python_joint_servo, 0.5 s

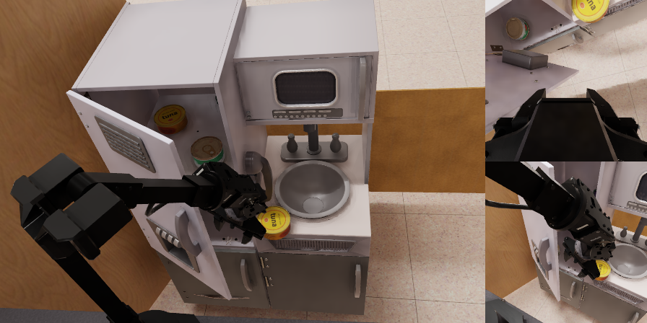R joints -35 -2 47 28 49 -34, 218 -78 270, 23 27 -94, -31 -89 -33, 42. Camera -201 -250 891, 67 21 -72, 14 -98 -15
arm.servo_j([-0.606, -0.030, 0.816, 0.480, 0.854, -0.586])
arm.gripper.move(0.042)

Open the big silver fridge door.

arm.servo_j([-0.386, -0.076, 0.747, 0.541, 0.991, -0.369])
